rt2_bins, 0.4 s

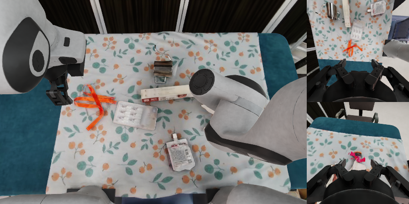R 336 -264 104, 9 -56 -83, -99 -15 0, 85. L 325 260 304, -2 0 -100, -100 -4 2, 85. Camera 73 40 827, 37 -1 -93, 0 -100 2

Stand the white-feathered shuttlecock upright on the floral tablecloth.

0 128 128 127 129 128 128 0 128 128 128 128 128 128 0
